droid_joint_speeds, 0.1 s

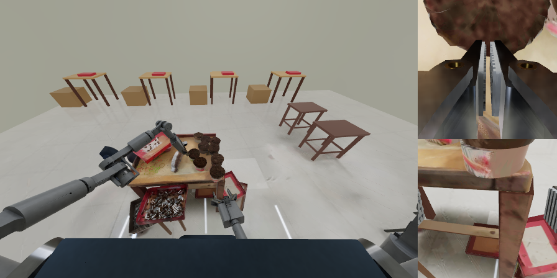R joints -105 106 34 -85 92 -50 -84, 382 -69 43, 89 22 -40, 23 -97 -3, 81. L joints 28 94 -69 -46 -45 77 33, 656 166 73, 15 -34 -93, -92 -39 0, 3. Torso joints 129. Base. Camera 57 2 745, 75 0 -66, 0 -100 0

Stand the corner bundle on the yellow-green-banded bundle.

[0.76, 0.23, -0.32, 0.96, 0.31, -0.78, 0.58, 0.00, 0.00, 0.00, 0.00, 0.00, 0.00, 0.00, 0.00, 0.96, 0.000, 0.000, 0.000, 0.00]
